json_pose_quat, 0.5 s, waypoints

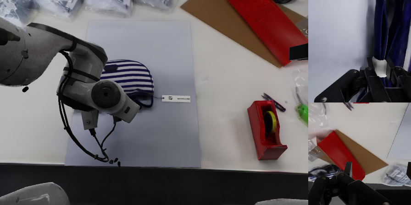R 354 -345 409, 52 1 -85, -3 100 0, 88. L 425 165 30, 39 11 -91, 89 19 41, 25. Camera -6 -4 867, 46 2 -89, 1 -100 -2
{"right": {"position": [0.354, -0.345, 0.409], "rotation": [0.272, -0.016, 0.962, 0.002], "gripper": 0.088}, "left": {"position": [0.425, 0.165, 0.030], "rotation": [0.123, 0.613, 0.762, 0.168], "gripper": 0.025}}

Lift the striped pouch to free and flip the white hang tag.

{"right": {"gripper": 0.089}, "left": {"position": [0.424, 0.161, 0.030], "rotation": [0.127, 0.613, 0.764, 0.157], "gripper": 0.000}}
